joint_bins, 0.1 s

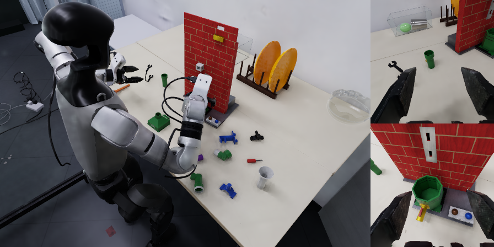R joints -42 -35 12 -17 69 64 -22, 365 -48 119, 73 48 -49, 50 -86 -10, 72. L joints -22 106 -80 -28 -61 -48 29, 262 229 121, 95 -19 -25, -23 -96 -14, 59. Camera -118 -534 683, 44 54 -72, 77 -64 0

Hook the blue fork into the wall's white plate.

125 114 137 143 113 115 163 216 128 128 128 128 128 128 128 181
